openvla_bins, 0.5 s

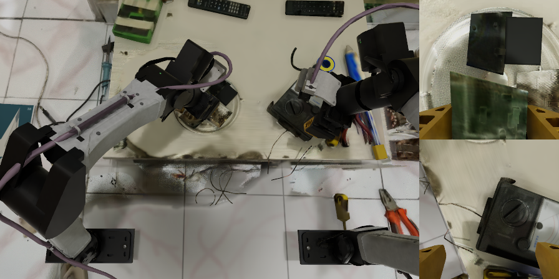R 230 -66 626, -37 10 92, 34 -91 23, 73. L -23 -108 734, 27 -6 96, 76 63 -17, 54. Camera 743, 0 -25 -97

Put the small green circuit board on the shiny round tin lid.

128 128 128 128 128 128 198 129 129 139 128 128 128 36
